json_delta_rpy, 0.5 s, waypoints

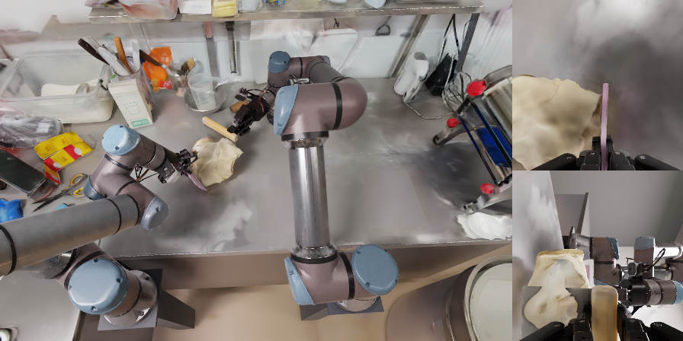R 501 16 144, -74 67 -2, -2 1 100, 28. L 370 172 107, 25 -32 -91, -55 73 -41, 7. Camera -143 -31 923, 53 -3 -85, -6 -100 0

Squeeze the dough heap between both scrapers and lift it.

{"right": {"position": {"x": -12.3, "y": 36.1, "z": -0.7}, "rotation": {"roll": 0.0, "pitch": 0.1, "yaw": 0.0}, "grip": 0.00}, "left": {"position": {"x": -12.7, "y": 35.1, "z": 1.2}, "rotation": {"roll": -0.5, "pitch": -0.5, "yaw": 0.5}, "grip": 0.00}}
